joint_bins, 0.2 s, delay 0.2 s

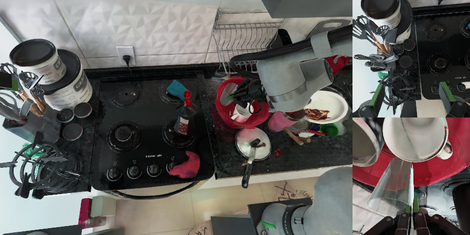R joints 110 -30 -105 -150 50 182 60, 493 -327 161, 36 44 -82, -90 40 -18, 7. L joints -5 -62 -9 -160 -3 127 -6, 352 333 469, 49 0 -87, -3 -100 -1, 91. Camera 75 -15 790, 47 -9 -88, -10 -99 5

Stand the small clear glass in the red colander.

143 124 112 132 126 128 129 0 128 128 128 128 128 128 128 255
